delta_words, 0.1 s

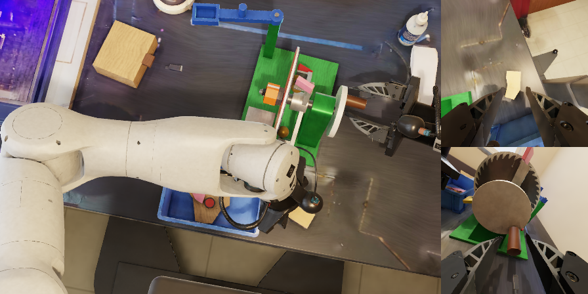R 247 960 318, -84 33 43, 23 -50 83, 50. L 140 1023 123, 31 93 -17, -48 0 -88, 45. Camera 1068, 0 97 23, 100 0 0

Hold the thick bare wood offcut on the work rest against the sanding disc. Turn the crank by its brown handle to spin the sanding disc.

R right 0 tipaway 0 open 1 L right 4 down 11 near 2 ccw 2 tipright 1 open 1
